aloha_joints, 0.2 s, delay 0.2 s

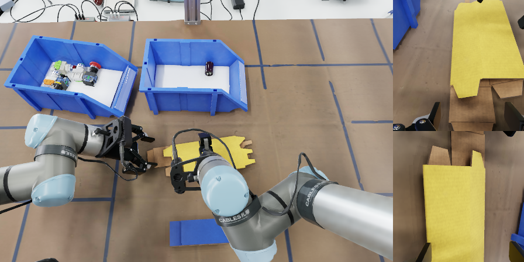R joints 122 -75 134 -179 -103 291, 412 -25 69, 52 7 -85, 84 12 52, 88. L joints -80 -106 -137 -28 46 92, 440 123 41, 11 -70 -71, -99 -14 0, 77. Camera 152 2 771, 44 -1 -90, -2 -100 0
[-1.395, -1.855, -2.395, -0.492, 0.799, 1.614, 0.88, 2.130, -1.301, 2.333, -3.125, -1.793, 5.074, 1.00]

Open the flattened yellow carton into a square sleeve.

[-1.410, -1.902, -2.401, -0.427, 0.797, 1.591, 0.88, 2.131, -1.251, 2.345, -3.186, -1.793, 5.075, 1.00]
